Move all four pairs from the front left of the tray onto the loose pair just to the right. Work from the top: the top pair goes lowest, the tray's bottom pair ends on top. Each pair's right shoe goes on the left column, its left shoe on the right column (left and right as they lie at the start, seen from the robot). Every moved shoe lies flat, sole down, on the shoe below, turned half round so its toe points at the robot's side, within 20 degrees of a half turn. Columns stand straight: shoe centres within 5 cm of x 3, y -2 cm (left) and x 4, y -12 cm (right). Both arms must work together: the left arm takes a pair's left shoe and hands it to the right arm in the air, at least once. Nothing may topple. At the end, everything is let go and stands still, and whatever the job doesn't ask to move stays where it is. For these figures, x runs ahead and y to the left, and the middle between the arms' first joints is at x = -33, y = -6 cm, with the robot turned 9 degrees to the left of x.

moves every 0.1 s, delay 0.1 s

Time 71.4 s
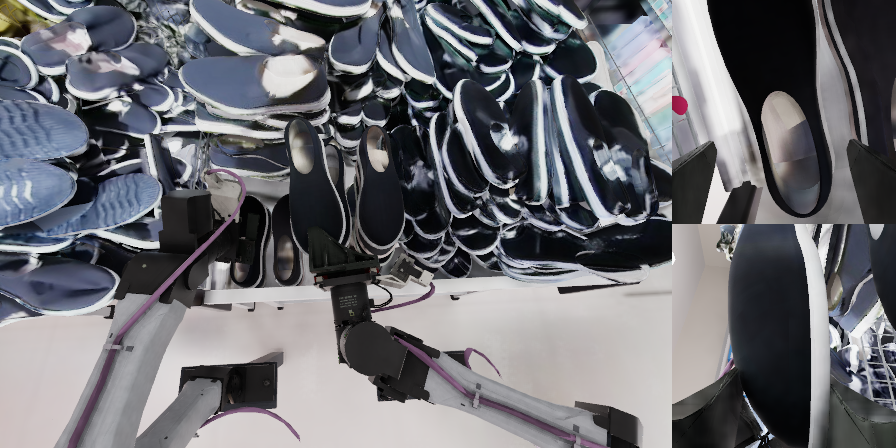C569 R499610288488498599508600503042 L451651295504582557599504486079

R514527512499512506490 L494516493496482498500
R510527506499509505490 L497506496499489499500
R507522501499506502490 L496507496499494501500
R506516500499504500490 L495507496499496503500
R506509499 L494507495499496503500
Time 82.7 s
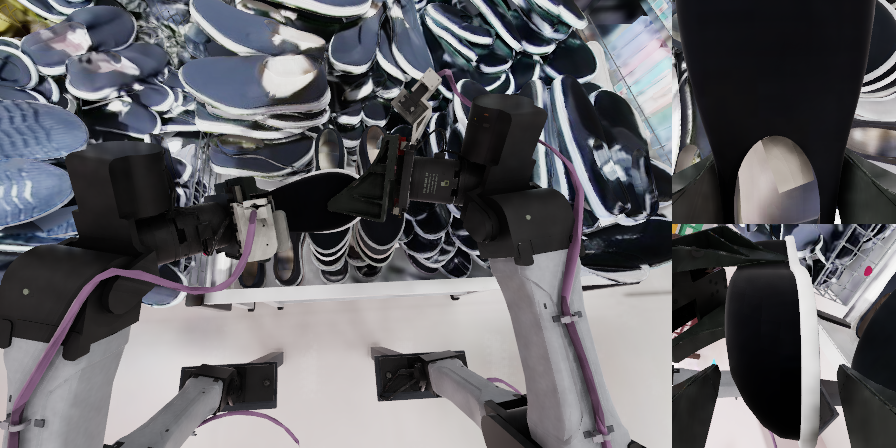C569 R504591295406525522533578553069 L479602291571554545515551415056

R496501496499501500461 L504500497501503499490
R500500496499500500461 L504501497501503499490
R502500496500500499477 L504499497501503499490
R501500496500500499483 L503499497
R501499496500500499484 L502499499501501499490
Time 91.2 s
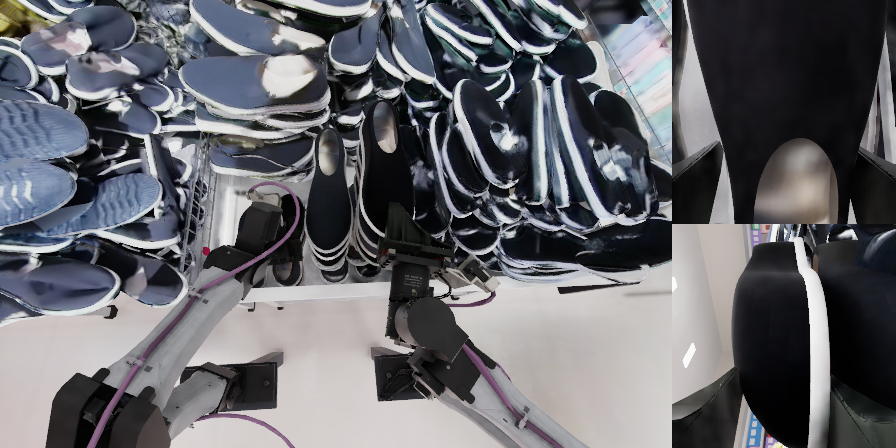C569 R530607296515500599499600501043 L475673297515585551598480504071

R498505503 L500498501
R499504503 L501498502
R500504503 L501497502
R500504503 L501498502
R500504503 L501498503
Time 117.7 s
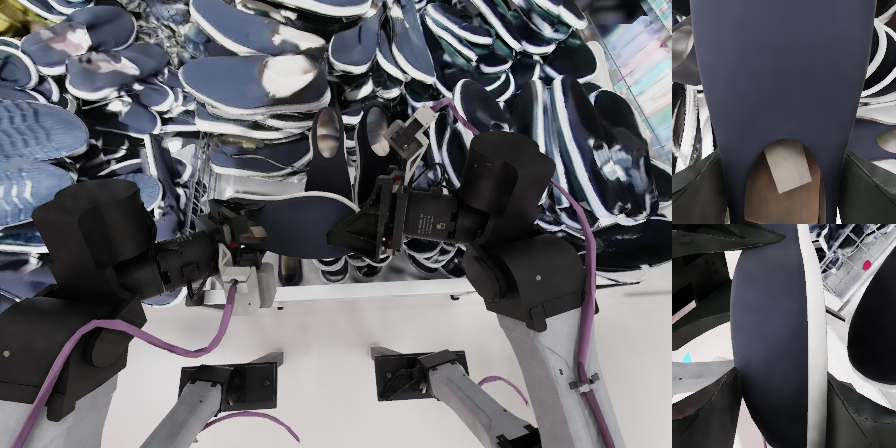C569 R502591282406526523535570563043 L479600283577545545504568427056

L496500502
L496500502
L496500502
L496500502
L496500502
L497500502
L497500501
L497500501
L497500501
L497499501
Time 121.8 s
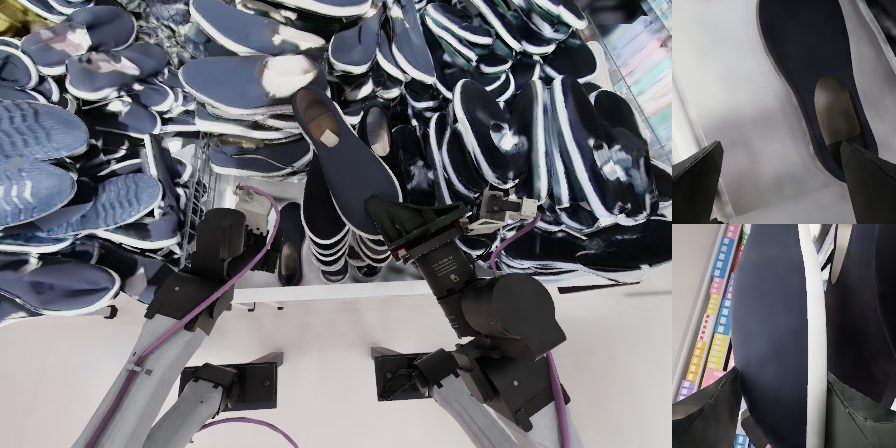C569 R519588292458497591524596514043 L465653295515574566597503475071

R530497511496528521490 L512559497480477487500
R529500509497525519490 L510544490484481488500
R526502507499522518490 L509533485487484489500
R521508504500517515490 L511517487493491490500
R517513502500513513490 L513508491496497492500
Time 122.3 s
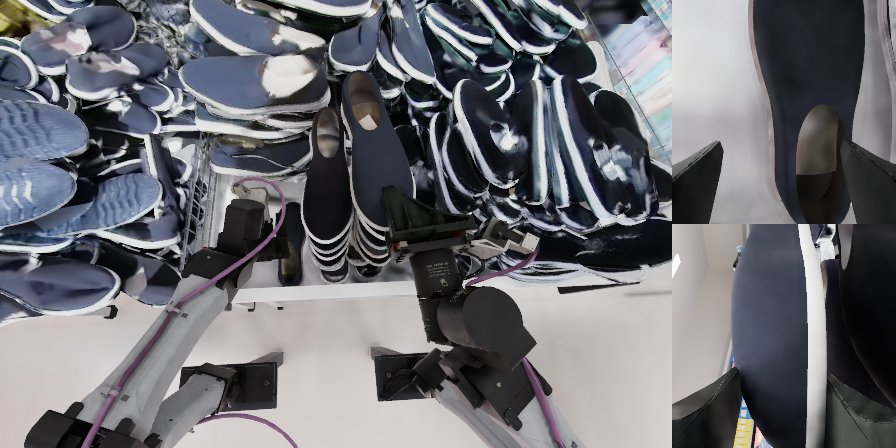C569 R525590295487497599511599505043 L468665299510581558599486503071

R513508500500508510490 L511509490496501495500
R509499498501505509490 L510510489496503497500
R506492497503502508490 L509510489496503497500
R505492496503501507490 L508510489496504498500
R504493496503500507490 L508511489496504498500
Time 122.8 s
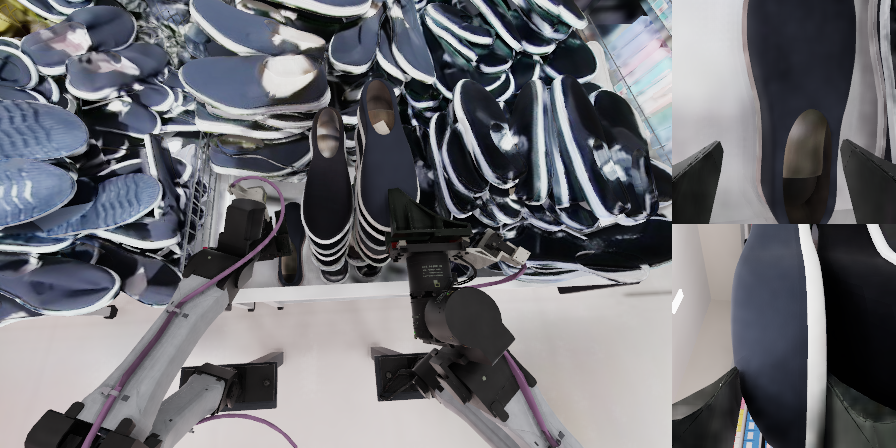C569 R528595296496498600507600502043 L469665299510580559598482507071

R503493496502500506490 L508511489496504498500
R503493496502500506490 L508511489496504498500
R503493497502500506490 L508511489496504498500
R503493496502500506490 L508511489496504498500
R503493496502500506490 L508511488495504498500
R503493497502500506490 L507511488495504498500
R503493496502500506490 L507511488495504498500
R503493496502500506490 L508511488495504498500
R503493496502500506490 L508511488495504498500
R504494500502500507490 L514515485494505498500
R505495504502500508490 L520520482493506497500
R504498505502499507490 L519530482492506498500
R503501506501499506490 L514541483490505498500
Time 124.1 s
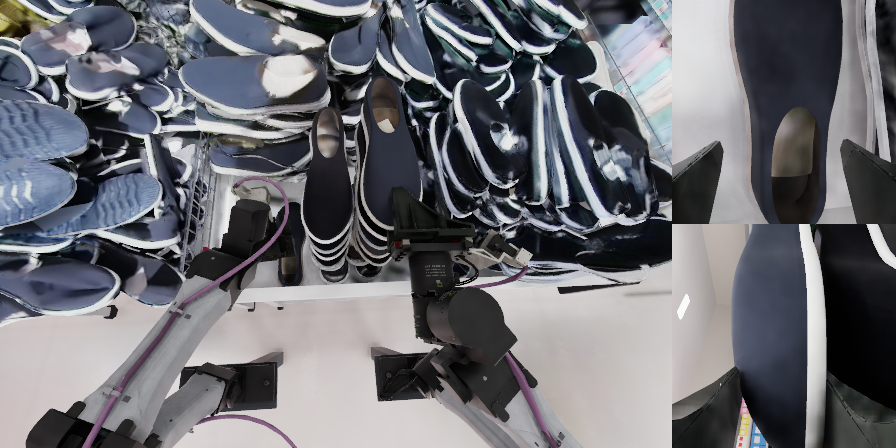C569 R529594297498497600504600503043 L472665300512579560598481505071

R499504504500497505490 L510555479487504499500
R498504502500497505490 L509559477486504499500
R498502500500497504490 L509551477487505499500
R497502499500498504490 L509545477488505499500
R498501499500498503490 L508541477489505499500
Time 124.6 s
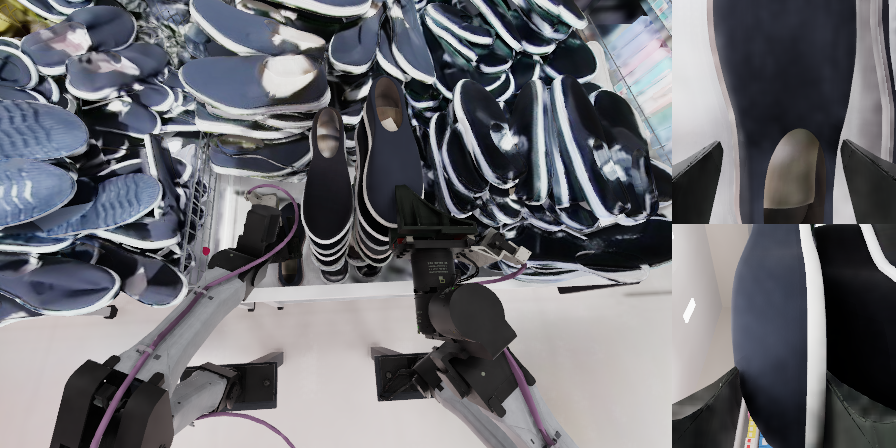C569 R530595298497498600501600502043 L474677300513582556598480506071

R498502500500499503490 L507540476489505499500
R499502500 L505535475489504499500
R499502500 L504526478491504500500
R499501500500499503490 L502519480492503500500
R499501500500499503490 L501515483493503500500
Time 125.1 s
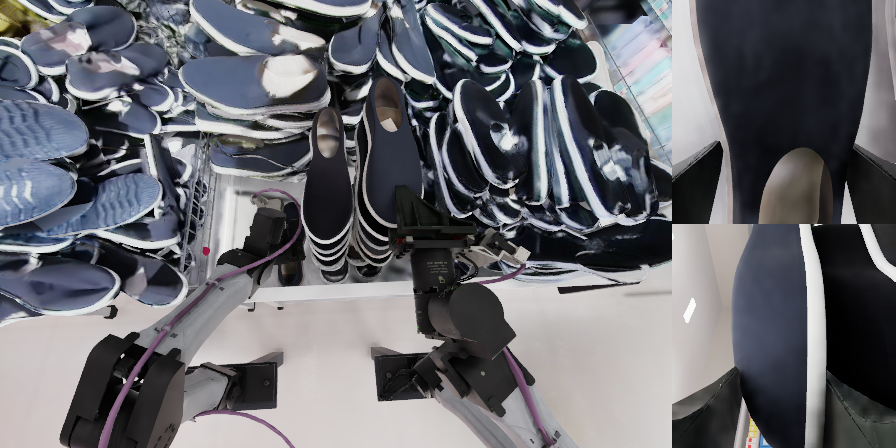C569 R530596298497498600501600502043 L475683300514583554598480506072

L501512484494502500500
L501510486494502501500
L500508488495502501500
L501507489495502501500
L501507490496502501500
L501508490496502500500
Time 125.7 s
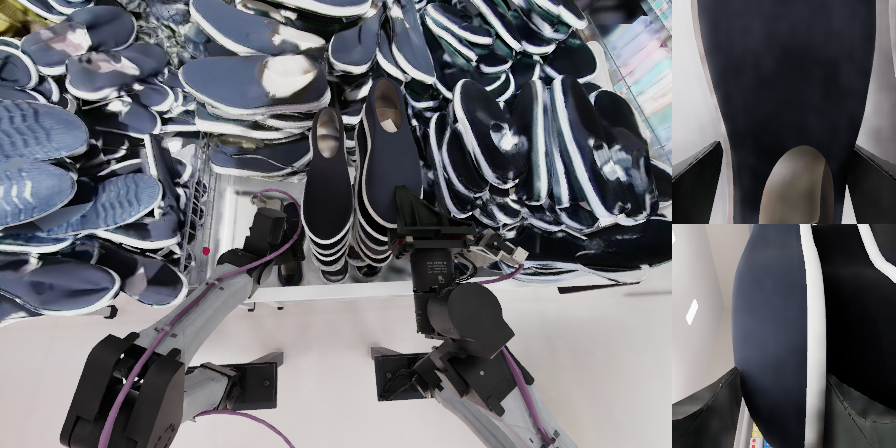C569 R530596298497498600499600501043 L475683300514584553598480506072

L501508490496502500500
L501508490496502500500
L502508489496502500500
L502508489496503500500
L502508489496502500500
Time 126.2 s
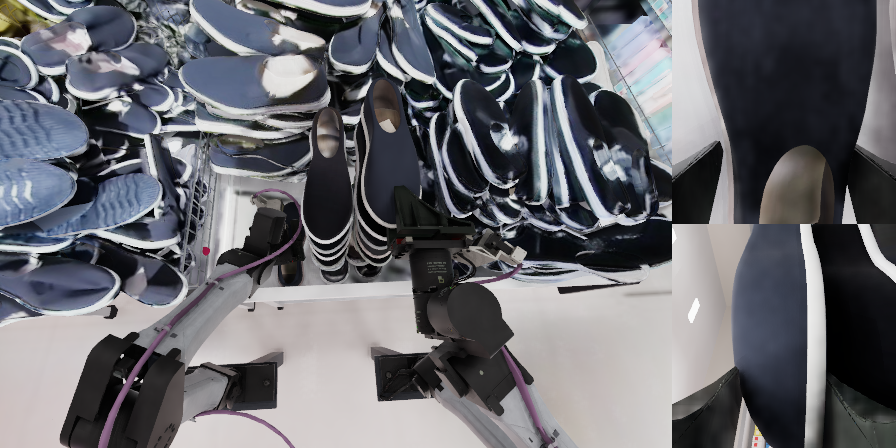C569 R530596298497498600498600502043 L475683300514584553598480506072

L502508490496502500500
L502508490496502500500
L501508490496502500500
L501508490496502500500
L502508489496503500500
R500500500500500500528 L502508489496503500470
R500500500500500500528 L502508489496503500470
R500501500500500499521 L501509489496502501481
R500504500 L501509489496502501485
R500504500 L501509489496502501485
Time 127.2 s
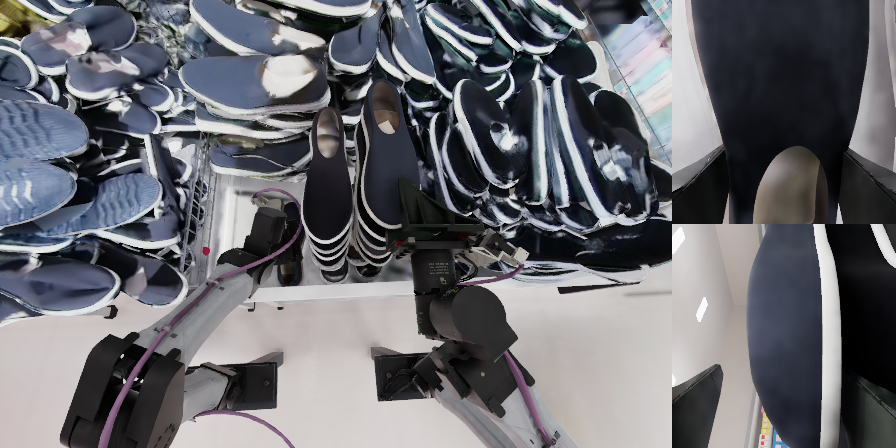C569 R530595297496496600497600504069 L476683300514584553598480506058

R500504500 L500509489496502501485
R501504500 L500509489496502501490
R493504495 L496493499498501501490
R485505489498499499500 L492477508500499500490
R477506479498499499500 L488473507505511502490
R476506474497500499500 L485473505511523502490
R479507468497502499500 L482476499514535503490
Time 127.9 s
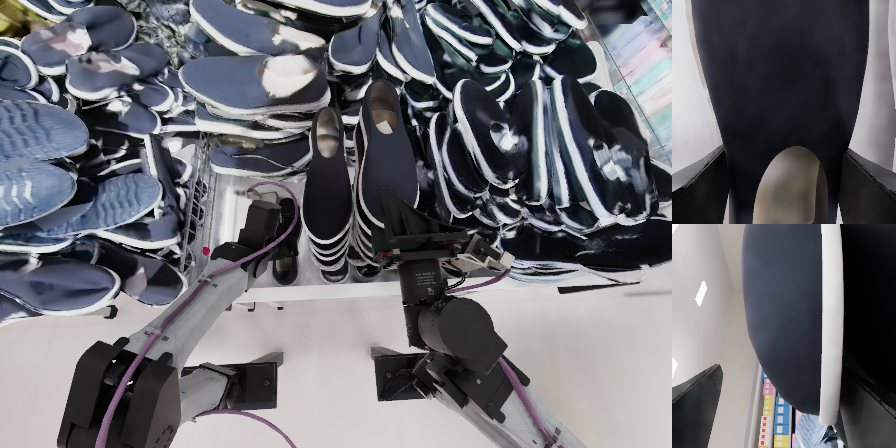C569 R521595292488496599496600503070 L472678302512583554598482505057

R484507465497504499500 L482482494514543502490
R492506468498504496500 L481479488509548503490
R499506474499504494500 L483473486504552504490
R505505480500501490500 L490455482503552503490
R506505484501497487500 L495437486508551501490
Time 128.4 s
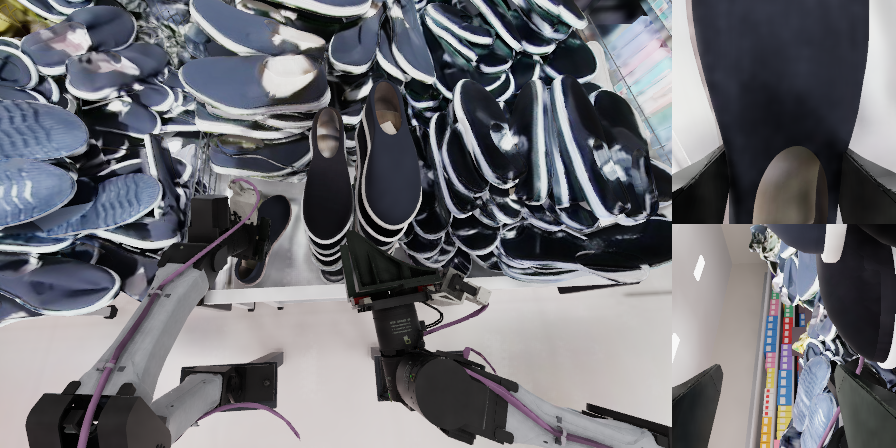C569 R511595277480497598495600502070 L457668299529583548593488466057

R507504487502492484500 L499430486508544501490
R506502488504488482500 L499427487509537502490
R505498489505484481500 L502425494512528501490
R504494489506482481500 L503429496512521499490
R503489488507479481500 L504437492512516498490
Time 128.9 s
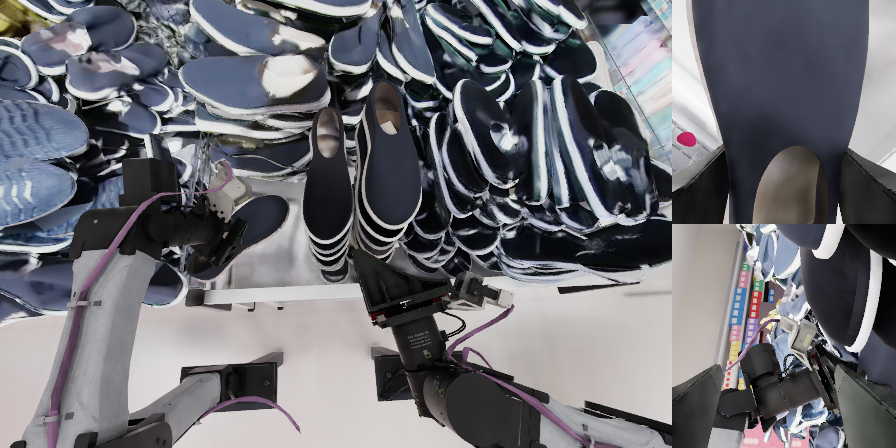C569 R515597273470500595514599504070 L451639291539585535572495431057

R502487486507476481500 L504442491513514497490
R500486483508474480500 L504450487516513496490
R496487479508471480500 L505452484519514494490
R493487475508469479500 L510456479523517492490
R491488473508468478500 L515457477526520491490
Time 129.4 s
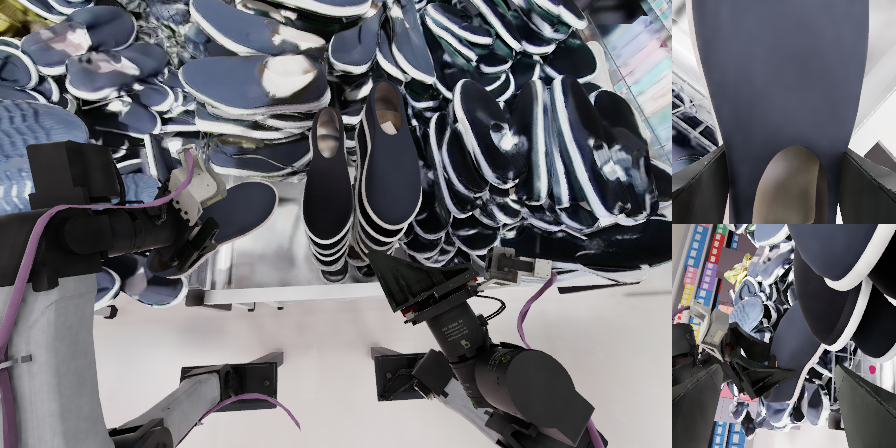C569 R521594273453506588535593513070 L447617287540580545565510425057

R489489473509467478500 L526462477528524490490
R490492475508467478500 L536466477529528490490
R492494475508466478500 L547472478528531489490
R493492475509466479500 L553478479527533489490
R495490476511466481500 L557482482527534488490
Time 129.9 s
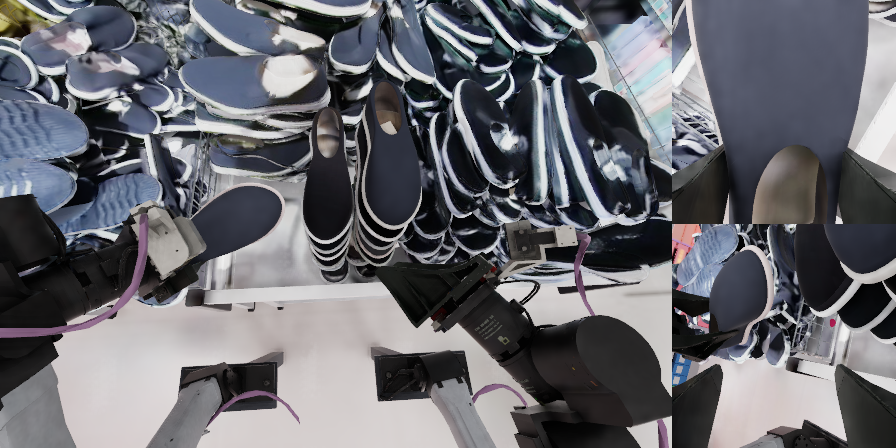C569 R523591269434518573552581527070 L452604277554560560548537420057

R498489479512467482500 L561485481525534488490
R499489483514469483500 L564488480523534488490
R500489488516471484500 L563492479519533489490
R500491493518475486500 L558501480513530490490
R501492497518478487500 L552509482508527491490
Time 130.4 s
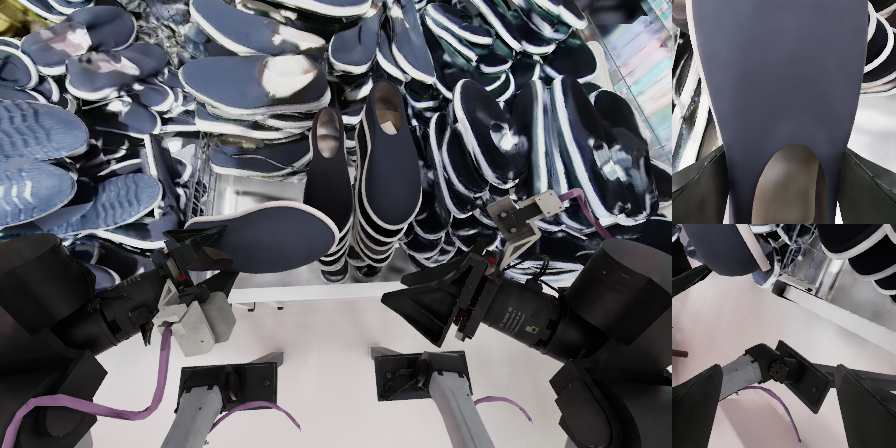C569 R523589263418533547555571545070 L471596274576534555521568429057

R499496499516482489500 L543519487502522494490
R497499501514485491500 L535524490498518496490
R492504502510490494500 L522533497492512499490
R488507502506494496500 L511540503488506501490
R491509501501498498500 L507532503490504501490
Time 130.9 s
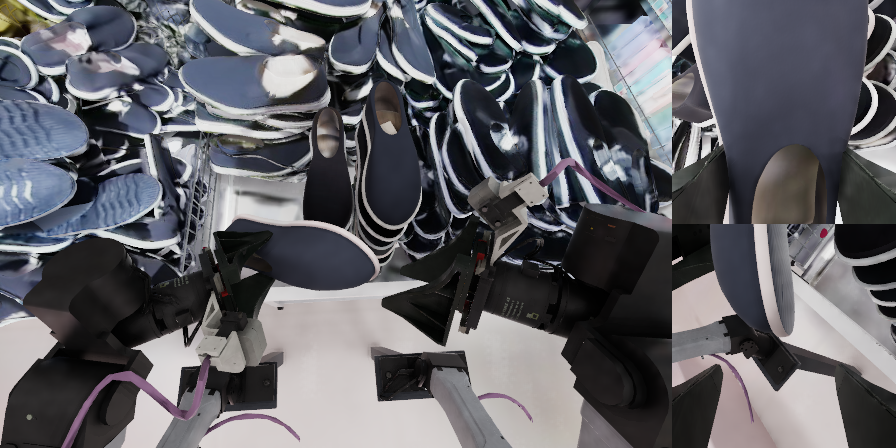C569 R521588265414536536551555566070 L483600272587528542509573432057

R497510498495501499500 L507524500493504500490
R500506497495502499500 L507516497495505499490
R500504498497501499500 L508513495496506499490
R500504498 L508511494497506498490
R500504498 L508511494497506498490
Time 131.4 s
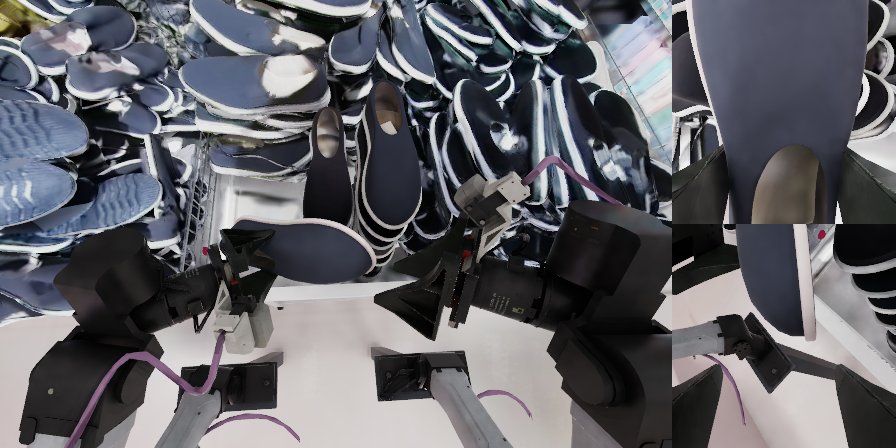C569 R520590265414537536551555566070 L483605275585531542509570429057

R499503497 L508511494496506498490
R499503497 L508510493496506498490
R500503497 L508510493496506498490
R500503498 L508510493496506498490
R500503498 L508510493496506498490
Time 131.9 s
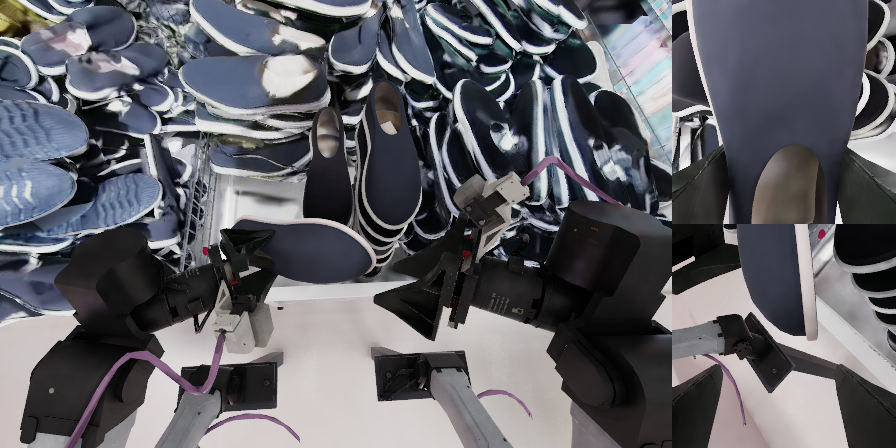C569 R520590265414537536551555566070 L483605275585531542509570429057

R500503498 L508510493496506498490
R500503498 L508509494497506498490
R500503498 L507505495498505498490
R500503498 L505502496499504499490
R500503498 L504501497499503499490
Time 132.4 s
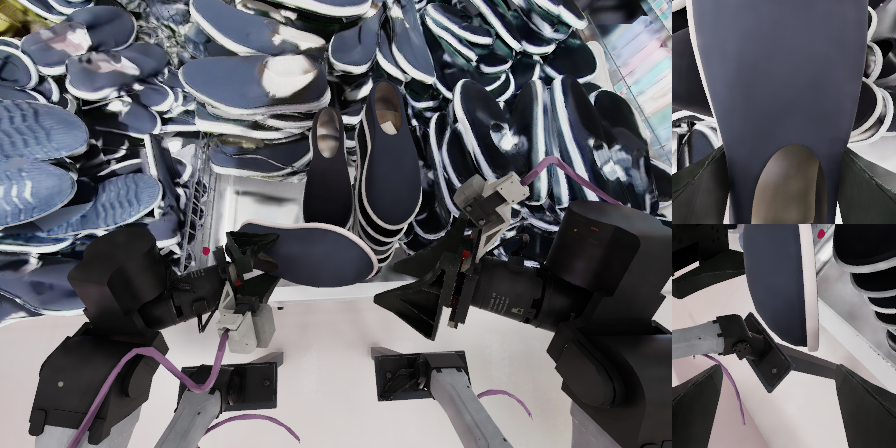C569 R520590265414537536551555566070 L484608274587532539508568427057

R500502499 L503501498
R500502499 L503501498
R500502499 L503501498
R500502499 L503500497
R500502499 L503500497
R500502499 L503500497
R500502499 L503500497
R500502499 L503500497
L502500498
hold
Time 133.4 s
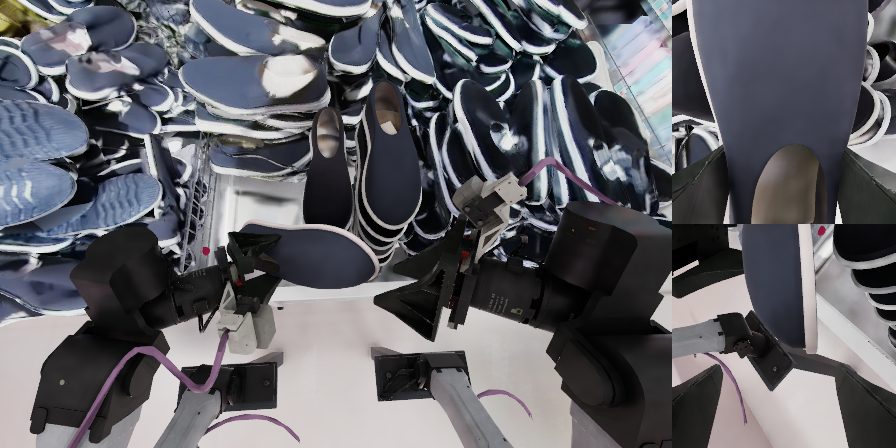C569 R520590265414538536552555565070 L484608274587532537507567426057

hold
hold
hold
hold
hold
R488505505503499499506
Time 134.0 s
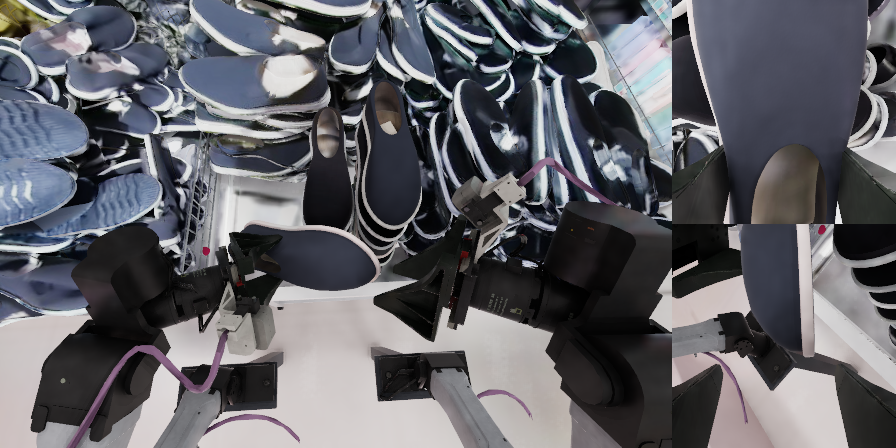C569 R520591265414538535552556565070 L485608273588531536506567426057

R479509509506499498506
R479510508503501498500
R484511508498505498500
R487510511498506499500
R489509511498506499500
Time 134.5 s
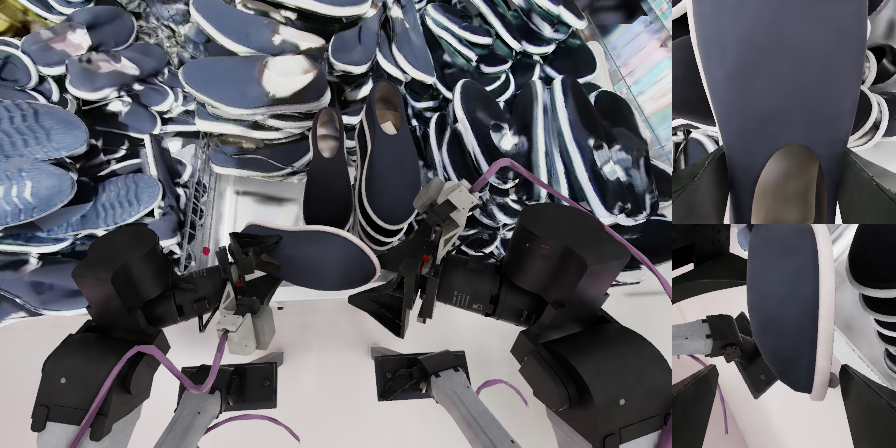C569 R511594267413537533548548573075 L485608273588531536506567426057

R491507509498506499500
R493504508498505500500
R494502507499505500500
R494502507499504501491
R493502507499503501491
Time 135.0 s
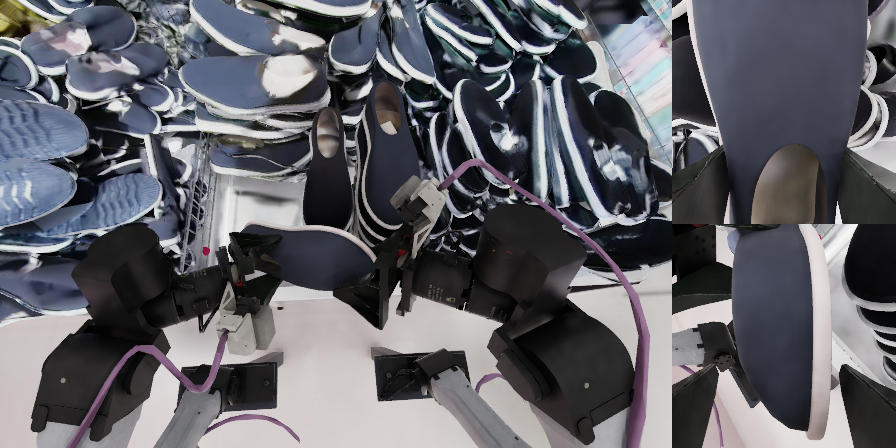C569 R507597269415538535551548572074 L485608273588531536506567426057

R495502506499503501494
R498500504499503501460
R500498504499503500460
R501497503499502501478
R501496503500502501485
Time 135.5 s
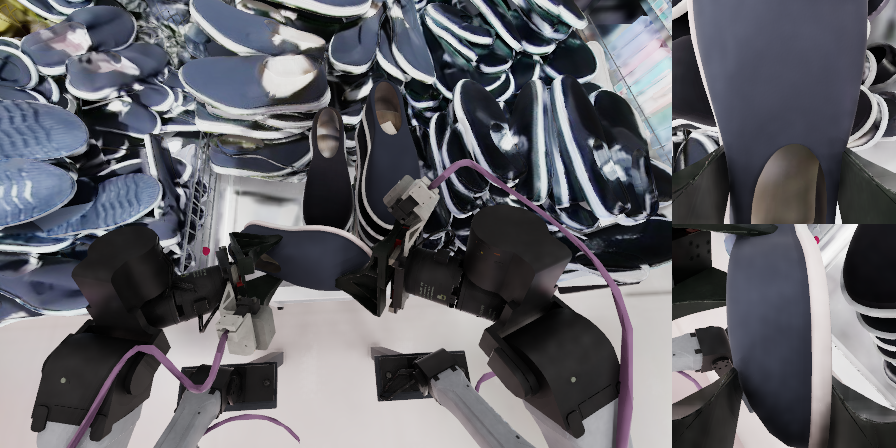C569 R506598270415539536552548571043 L485608273588531536506567426057

R501497503500502501486
R501497503500502501486
R501497503
R501497503
R501497503
R501497502
R500497502
R500497502
R500497502
R500497502
R500497502
R500497502 L499500500500500500524
R500497502 L498499499500500500524
R500497502 L489496495500500500518
R500496500 L479493492
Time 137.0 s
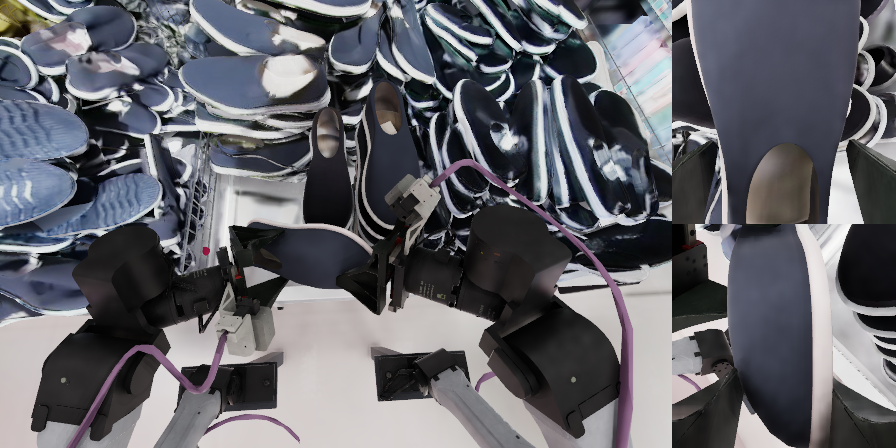C569 R506598270416539537553549569042 L484608273588532535506566425079

R499496499 L469484490504500500500
R499496499 L466479489507502500500
R498494501501503505490 L473473493514499501500
R498492504500508509490 L480470501523496504500
R498491504497514514490 L483474498522492504500
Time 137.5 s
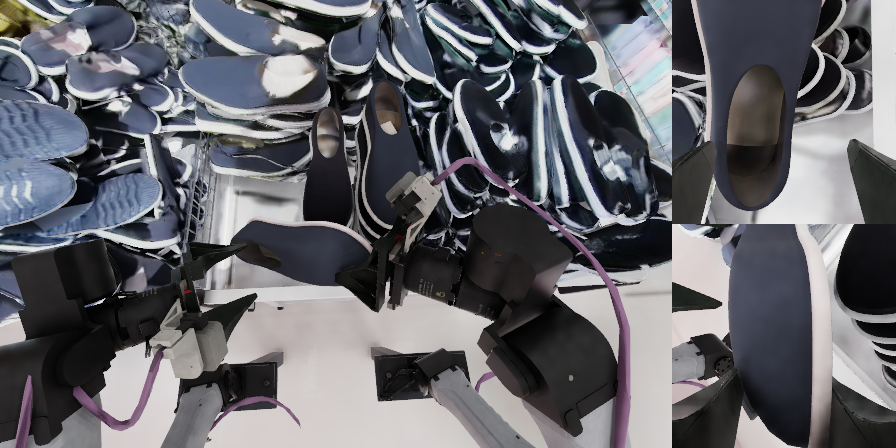C569 R506597272416536540554549569042 L472605267586534539512561421080

R497490503495518518490 L484478493517489503500
R496487505493522522490 L484483495513489501500
R497487509491526525490 L484487499509489499500
R499488514489530526490 L483490504506490498500
R501488519489533527490 L484491507505491497500
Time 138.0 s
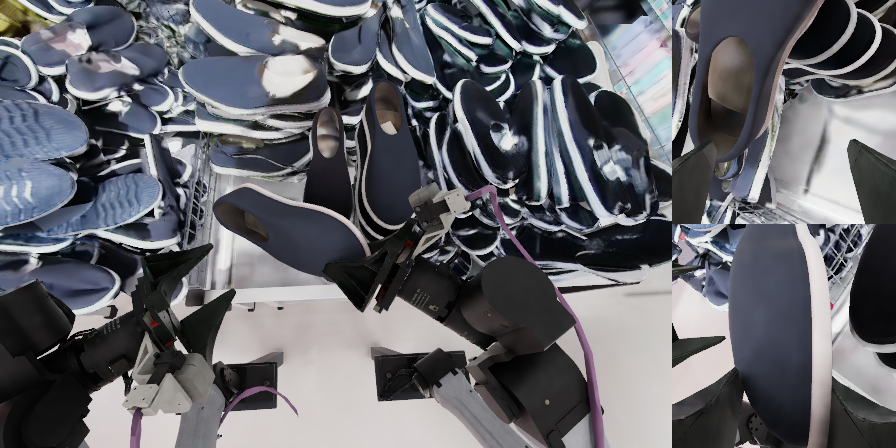C569 R503593273419515557552564557042 L465598265577527559521576438080

R504487524489535528490 L485492510503493497500
R507486528490537529490 L485492514501494497500
R510487530490539529490 L484496517497494496500
R512489530490539529490 L481499520493494495500
R513492530490540528490 L478506520489493494500
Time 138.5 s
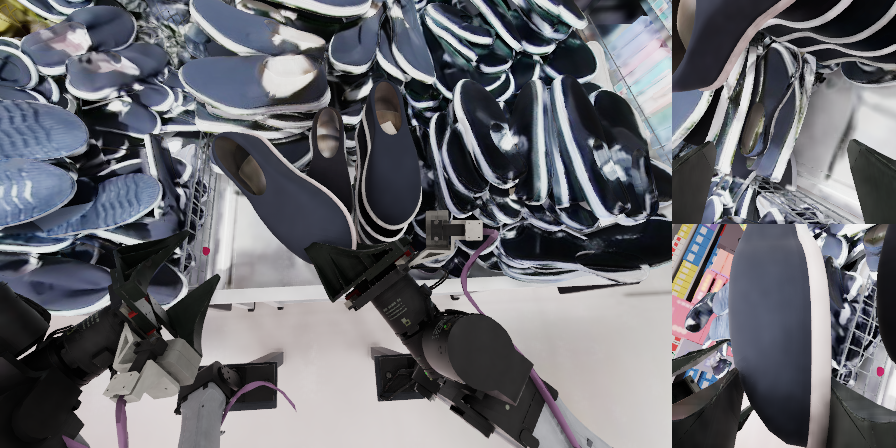C569 R499586277442495581539586533042 L459595270572522566527578444080

R512500530489539527490 L475511520488492495500
R513504528490537525490 L471525515485489496500
R514507525490535523490 L467536511481486497500
R516509525492528521490 L475533506484489498500
R516508525494523520490 L484528503487493498500
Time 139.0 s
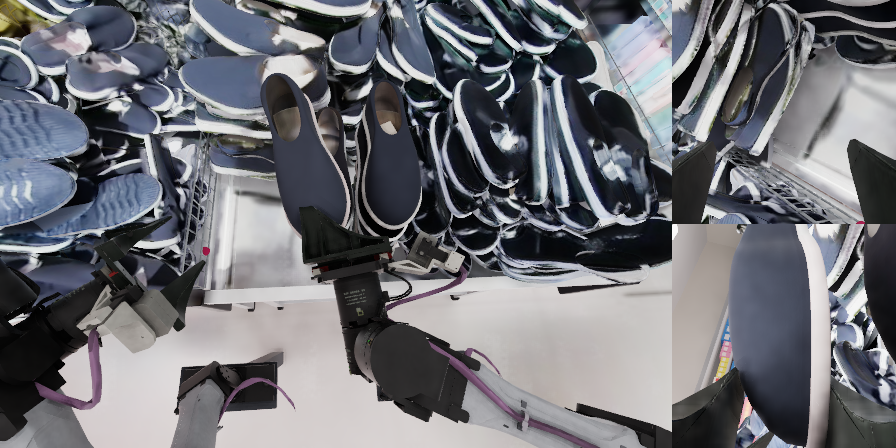C569 R498588287483493598518598510042 L450600276566527570538567437080

R514507517497516516490 L494511500495497499500
R510510510498511512490 L499497499500499501500
R507507505499506507490 L501495498
R504507503499504503490 L500495498
R501504502 L500496498
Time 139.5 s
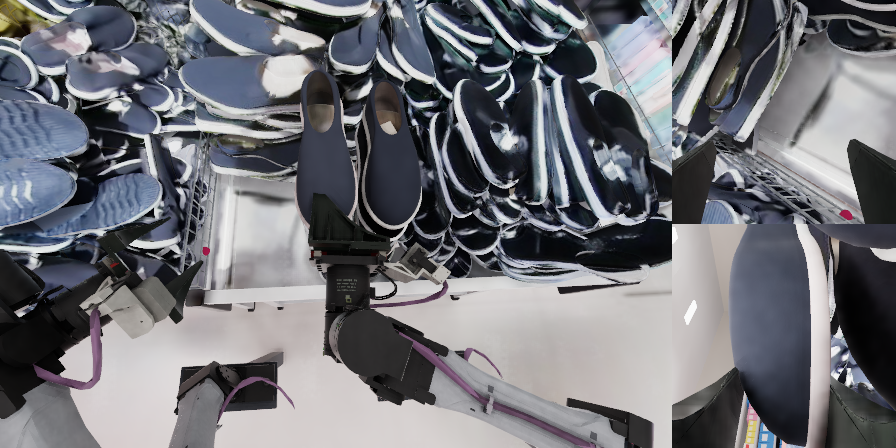C569 R501591292501496600502600504042 L448603277565530570541564434080

R501503502 L500497499
R500503501 L500497499
R499503501 L500497499
R499503501 L500497499
R499503501 L500497499
R499503501 L499497499
R499503501 L499497499
R499503501 L499497499
R499503501 L500497499
R499503501 L500497499
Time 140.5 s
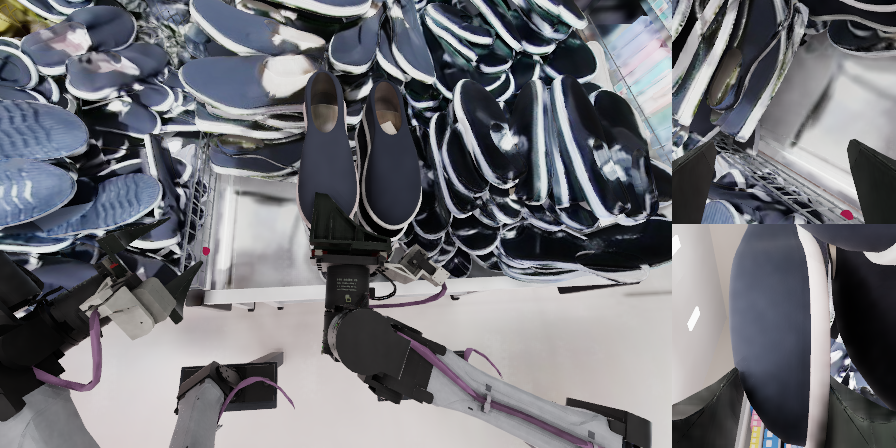C569 R502592292503496600501600504042 L448603277565530570541564435080

R499502501 L500498499
L500497499
L499498499
L499498499
R501502504500502499490 L500498499
R502503508500503499490 L500498499
R501504507499503499490 L500498499
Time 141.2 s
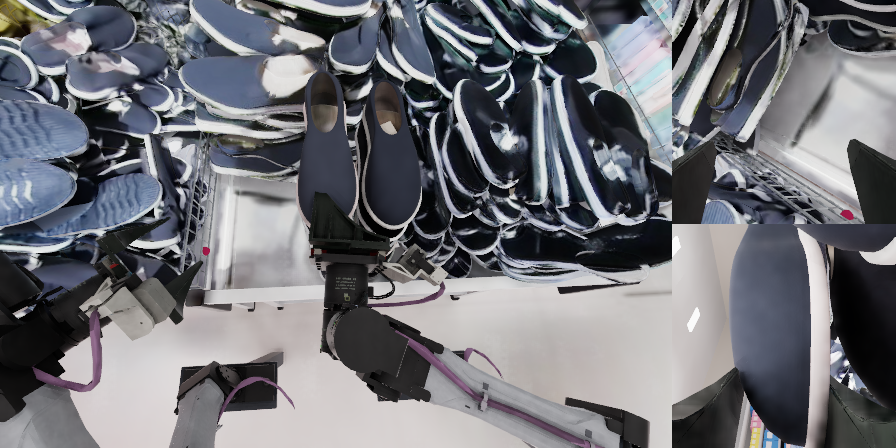C569 R501592293504496600501600504042 L448603277565530570541564435080

R501505506499503498490 L499498499
R502504505499503500490 L499498499
R502502504 L499498499
R502503502499502501490 L499498499
R502504501498501501490 L499498499
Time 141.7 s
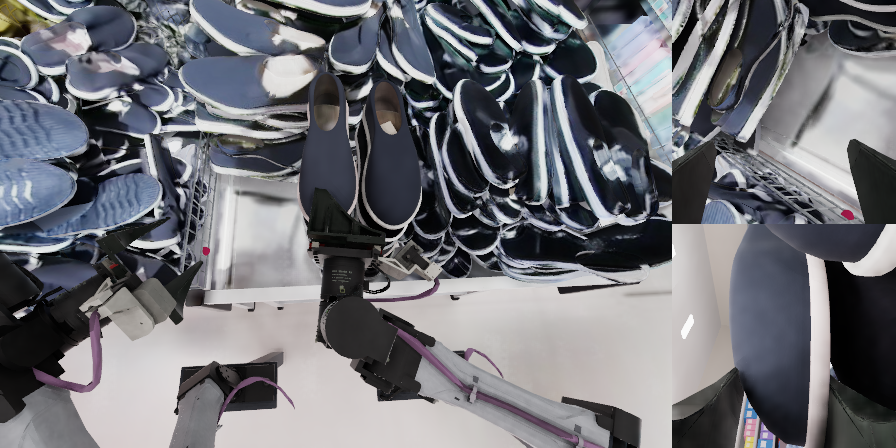C569 R501594295507497600503600503041 L448603277565530570541564435080

R500504500
R498502498499499501490
R498499498
R499499498
hold
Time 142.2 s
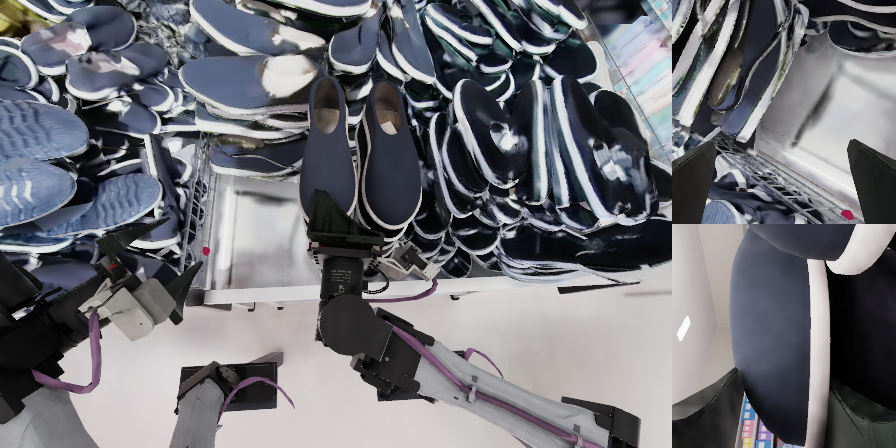C569 R501596295507499600503600501041 L448602277565530570541564435080

hold
hold
hold
hold
hold
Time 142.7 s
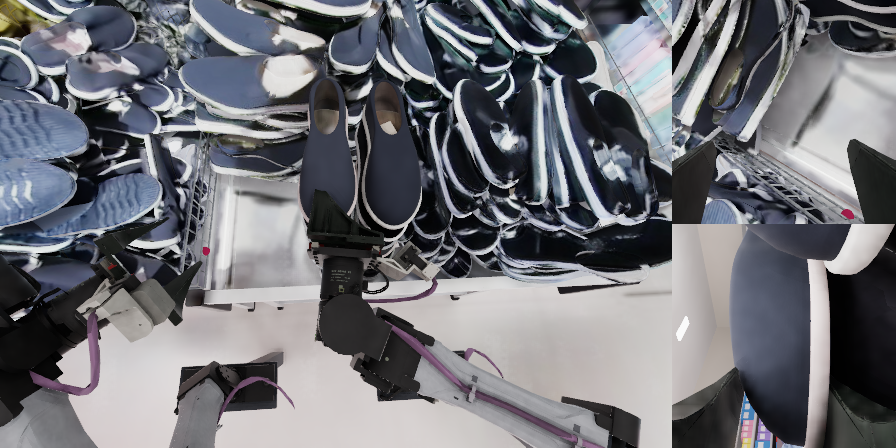C569 R501596295507499600503600501041 L448602277565530570541564435080

R500498499
R500498499
R500498499
R500498499500500501526
R500498499500500501526
R500498499500500501519
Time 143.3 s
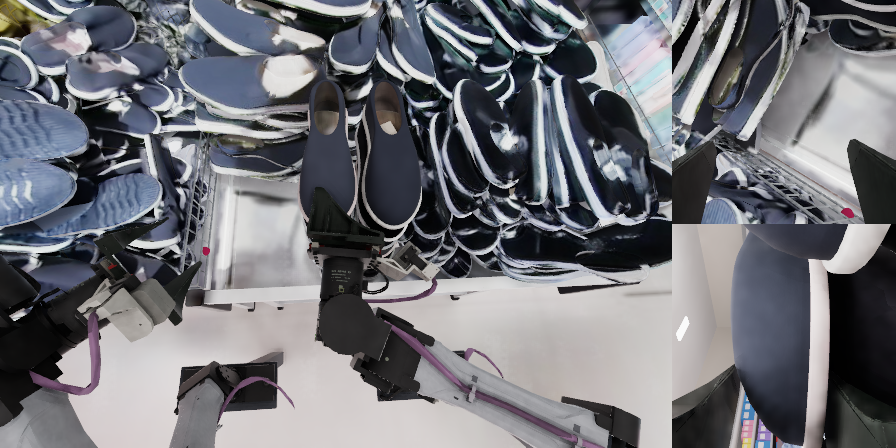C569 R501596295507499600502600501056 L448602277565530570541564435080

hold
hold
hold
hold
R493501495500498498500
R487501489500495498500
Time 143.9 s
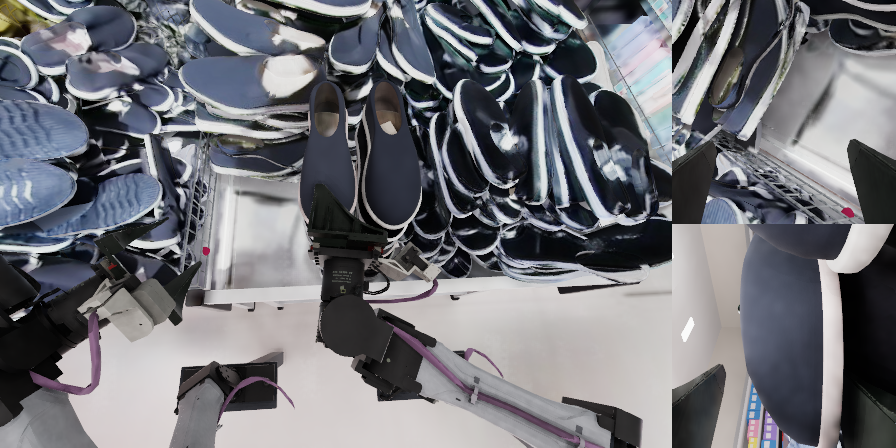C569 R501596295506499600500600501066 L448602277565530570541564435080

R479501481500492498506
R477501478500491498506
R483501483500494498500
R488501486500495499500
R489501487500496499500
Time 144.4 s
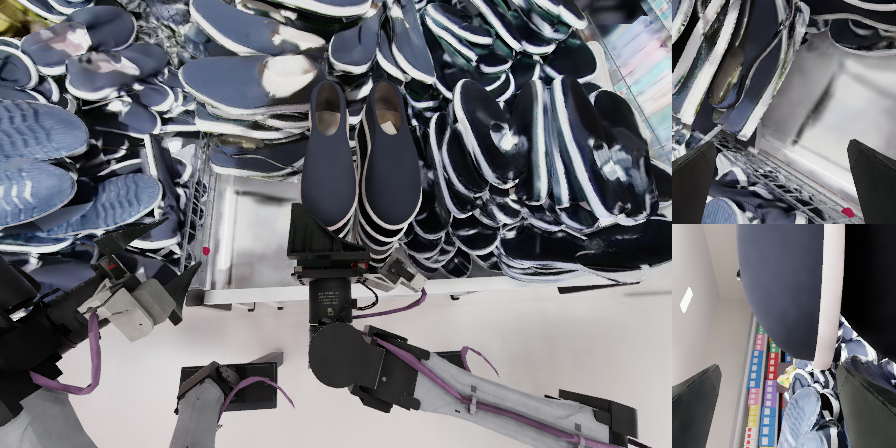C569 R493596287495499600501600501072 L448602277565530570541564435080

R489501487500496499500
R491501489500497499500
R493501491500498499500
R494501493500498499500
R496501496
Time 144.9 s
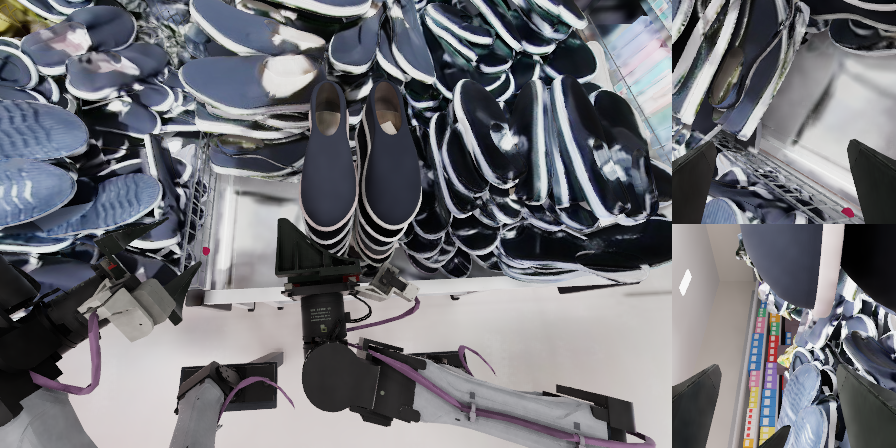C569 R489596282488499599501600501072 L448602277565530570541564435080

R498501495500497499500
R499501494500495499500
R499500492500494499500
R500499492500494500500
R498502494500495500500
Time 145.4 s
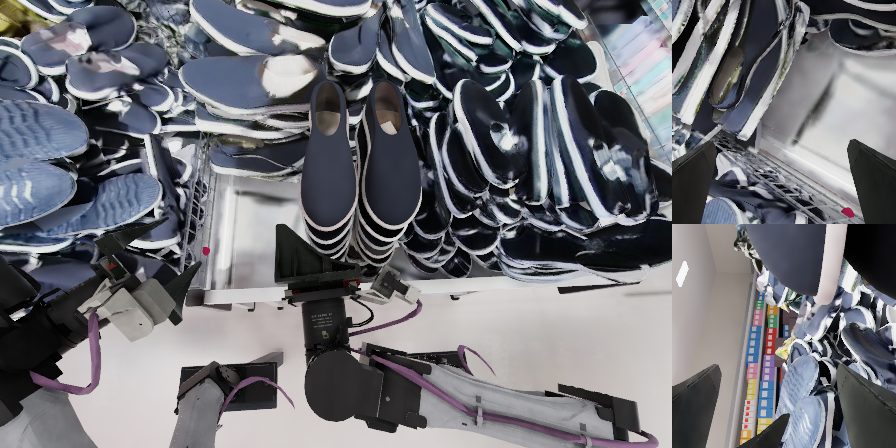C569 R489595280485500599502600501072 L448602277565530570541564435080

R497504497500496500500
R497505498
R497505499
R498505499
R498505499
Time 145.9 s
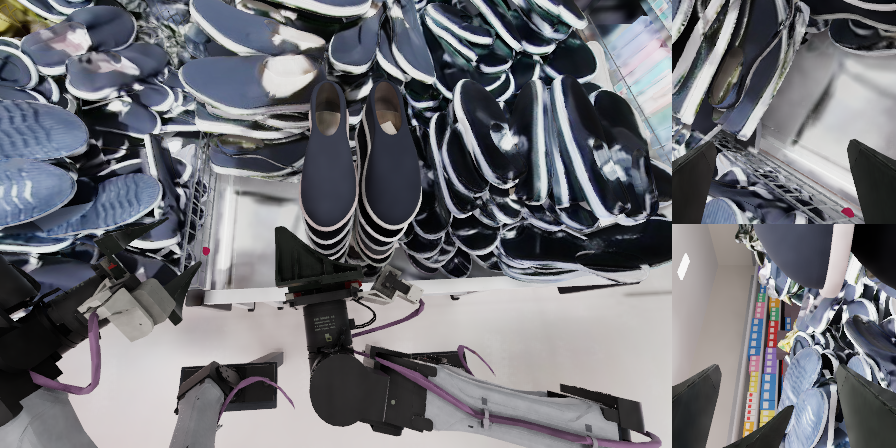C569 R489595279483499598501600501072 L448602277565530570541564435080

R499505499
R499506499
R499506499
R499506499
R499506499
R499506499
R499505499
R499503500
hold
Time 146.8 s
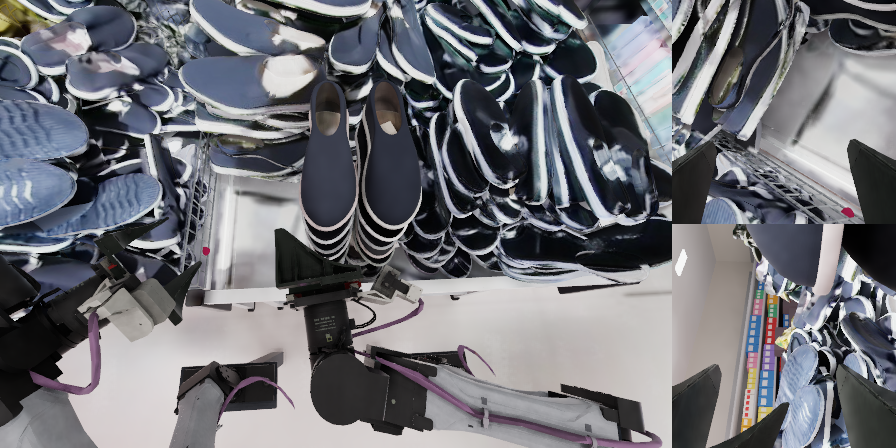C569 R489596279481500598502600501072 L448602277565530570541564435080

hold
hold
hold
hold
hold
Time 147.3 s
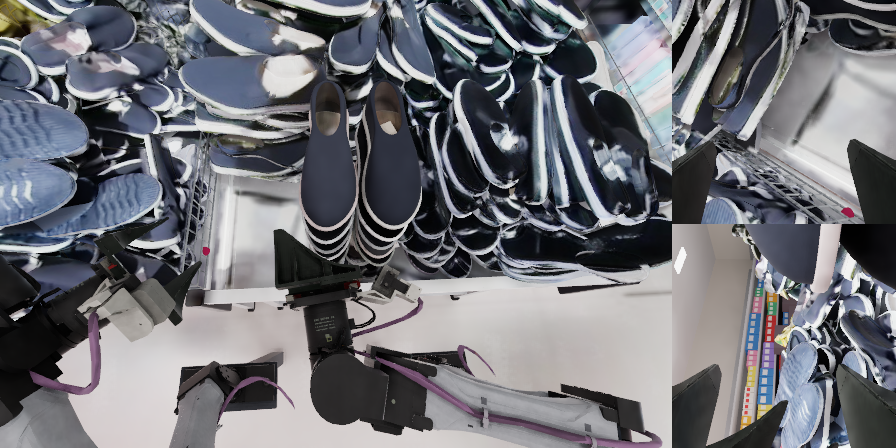C569 R488596279481500598502600501072 L448602277565530570541564435080

hold
hold
hold
hold
hold
